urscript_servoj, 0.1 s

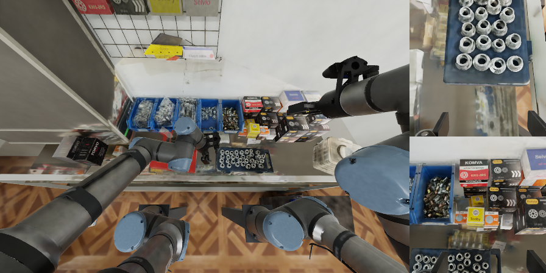R joints -71 -54 -112 -77 81 16, 378 -333 424, 47 -1 -88, 0 -100 1, 87. L joints -101 -85 -134 -46 70 78, 336 -20 107, 0 -34 -94, -100 0 0, 88. Camera 85 18 784, 47 -1 -88, 0 -100 1
servoj([-1.2384, -0.9361, -1.9610, -1.3448, 1.4108, 0.2824]) # right
rq_move(2) # right
servoj([-1.7674, -1.4898, -2.3422, -0.8081, 1.2298, 1.3600]) # left
rq_move(0) # left

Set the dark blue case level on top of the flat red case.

rq_move(0) # right
servoj([-1.7750, -1.4965, -2.3462, -0.7969, 1.2280, 1.3620]) # left
